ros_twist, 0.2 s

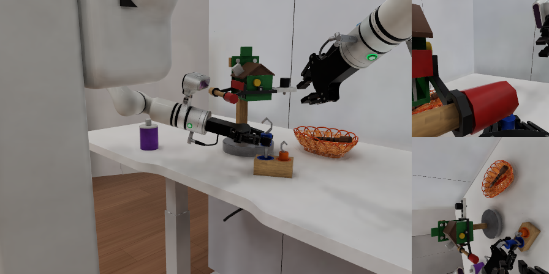R 264 -248 199, 35 78 -53, -22 -48 -85, 24. L 308 -128 78, 48 -85 -21, -87 -49 -1, 25. Camera -362 -607 282, 69 68 -24, 70 -71 0

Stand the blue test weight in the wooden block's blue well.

right_twist: {linear: {x: 0.000, y: 0.000, z: 0.000}, angular: {x: 0.00, y: 0.00, z: 0.00}}
right_gripper: {position: 0.025}
left_twist: {linear: {x: 0.000, y: -0.001, z: -0.019}, angular: {x: 0.03, y: 0.04, z: 0.00}}
left_gripper: {position: 0.000}
